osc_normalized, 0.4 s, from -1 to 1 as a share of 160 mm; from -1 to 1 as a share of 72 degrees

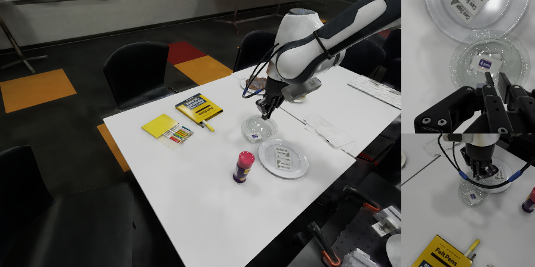R 544 -37 136, -3 -2 -100, 10 99 -2, 14. Camera 249 528 618, 53 -45 -72, -59 -80 7

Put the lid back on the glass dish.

[0.002, 0.004, -0.001, 0.001, 0.005, 0.001, 1.00]
